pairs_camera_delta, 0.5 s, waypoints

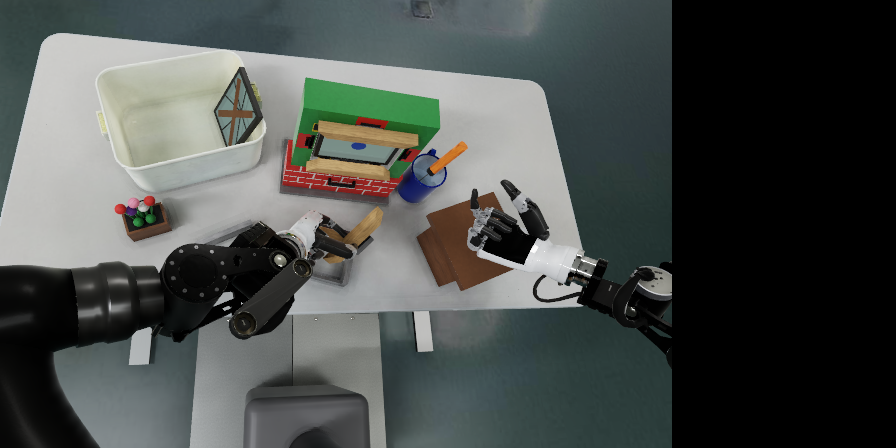R 243 -56 634, -21 -98 7, -53 17 83, 47, tips -66 115 177, -73 180 192, -67 123 143, -86 121 132, -107 126 124. L 26 28 666, 87 7 49, -40 -50 77, 18, tips 31 116 190, 33 172 200, 40 128 150, 61 130 141, 82 136 135. Camera 748, 20 -31 -93

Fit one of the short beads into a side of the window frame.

R: position x=+0 y=+0 z=+0 grip=+4 index index_x=+0 index_y=+0 index_z=+0 | L: position x=+9 y=-8 z=-5 rotation rx=-10.6 ry=+8.0 rz=-18.4 grip=-18 index index_x=+0 index_y=+0 index_z=+0
